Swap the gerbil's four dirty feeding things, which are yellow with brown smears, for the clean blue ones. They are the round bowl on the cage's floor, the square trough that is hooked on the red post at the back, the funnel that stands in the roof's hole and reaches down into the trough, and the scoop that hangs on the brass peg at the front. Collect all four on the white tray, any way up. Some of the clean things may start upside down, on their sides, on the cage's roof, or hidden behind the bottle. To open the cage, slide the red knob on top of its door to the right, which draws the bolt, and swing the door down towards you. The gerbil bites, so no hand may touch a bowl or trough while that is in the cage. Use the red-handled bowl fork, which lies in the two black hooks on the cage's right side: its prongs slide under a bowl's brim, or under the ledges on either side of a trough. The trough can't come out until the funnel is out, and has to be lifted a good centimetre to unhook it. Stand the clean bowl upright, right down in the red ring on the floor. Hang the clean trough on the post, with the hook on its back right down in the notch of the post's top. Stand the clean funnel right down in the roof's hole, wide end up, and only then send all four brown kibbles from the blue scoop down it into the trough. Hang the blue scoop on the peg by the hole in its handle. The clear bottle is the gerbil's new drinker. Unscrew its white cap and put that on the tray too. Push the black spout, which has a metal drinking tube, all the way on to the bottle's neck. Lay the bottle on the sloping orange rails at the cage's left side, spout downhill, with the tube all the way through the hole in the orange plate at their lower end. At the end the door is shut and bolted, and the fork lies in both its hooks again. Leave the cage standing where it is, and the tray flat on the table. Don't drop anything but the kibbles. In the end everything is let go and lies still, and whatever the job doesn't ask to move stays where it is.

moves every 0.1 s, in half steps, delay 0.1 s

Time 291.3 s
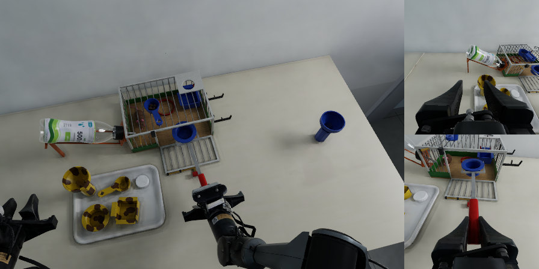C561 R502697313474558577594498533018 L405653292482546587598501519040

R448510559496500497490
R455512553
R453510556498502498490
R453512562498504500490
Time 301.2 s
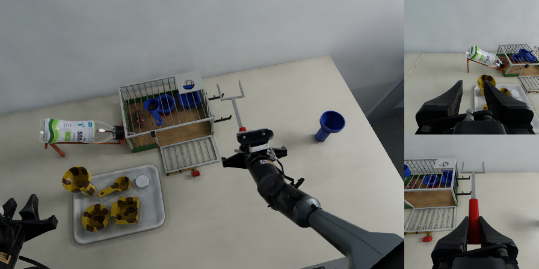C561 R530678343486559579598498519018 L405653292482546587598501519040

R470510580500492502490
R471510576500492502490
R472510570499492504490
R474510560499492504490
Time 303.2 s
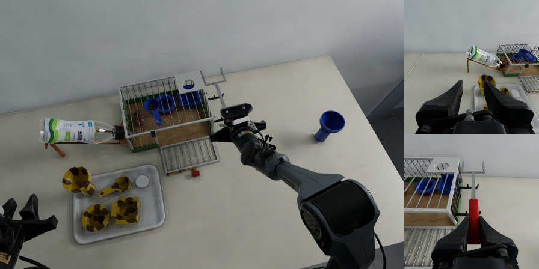C561 R522689364480560578597499526018 L405653292482546587598501519040

R497494504
hold
hold
hold
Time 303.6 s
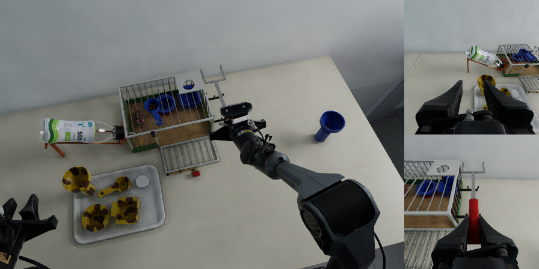C561 R522688364480559578597499525018 L405653292482546587598501519040

hold
R500502502
R499504504
R501514504502500502490
R501520504
R502518502
R505520497
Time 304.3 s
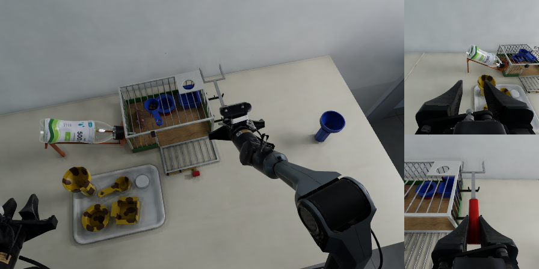C561 R521689366479557579597501525018 L405653292482546587598501519040

R507522495
R509524496
R507522495
R507522495496500497490
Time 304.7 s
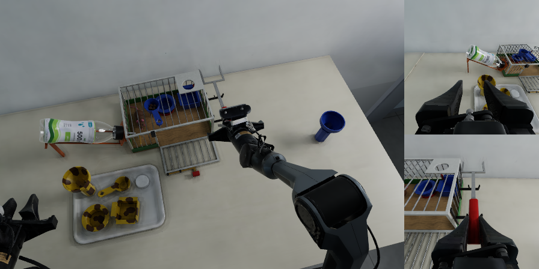C561 R521692366479557579597501526018 L405653292482546587598501519040

R507520493
R507516493
R507512495
R507510495
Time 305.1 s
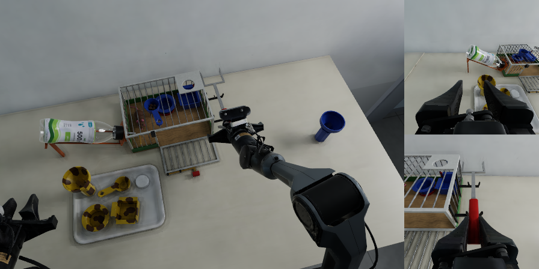C561 R521693365479558579597500526018 L405653292482546587598501519040

R507510495
R507508495498500498521
R507508495496500497521
R507508495496500497514
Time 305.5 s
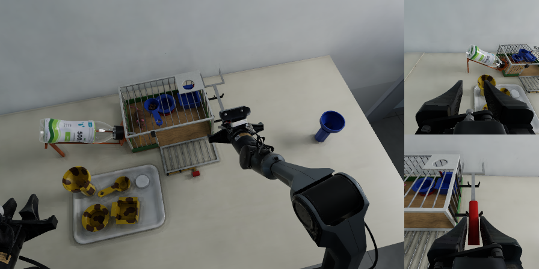C561 R521694365479558579597500526030 L405653292482546587598501519040

R505510495
R505508495
R503506496
R503506496
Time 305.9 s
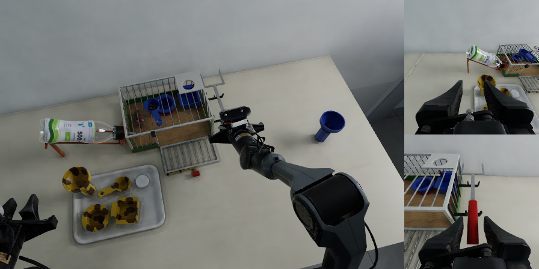C561 R522694365479558579597499526038 L405653292482546587598501519040

R500504498
hold
hold
hold
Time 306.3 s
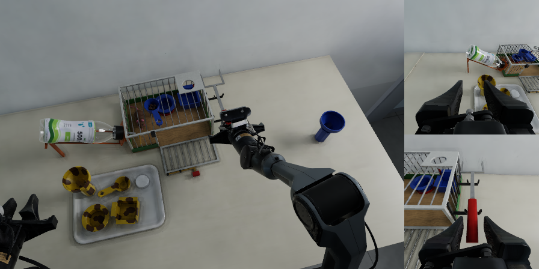C561 R522694365480559578597499526038 L405653292482546587598501519040

hold
R502492490 L510500512496502497500
R506486481 L517500526493504493500
R513474466 L534502545488508488500
R518464457502502500500 L548510560482510486500
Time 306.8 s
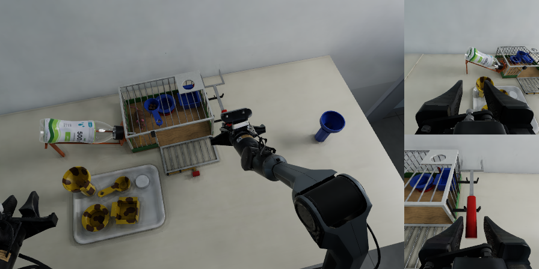C561 R523694363480560578597499526038 L407651294484546588598500518040

R519462453 L552516561479508482500
R538470460500506498509 L556520560477506481500
R557480468498508498509 L558524558476506485500
R574486475499512496500 L564524559478506486500
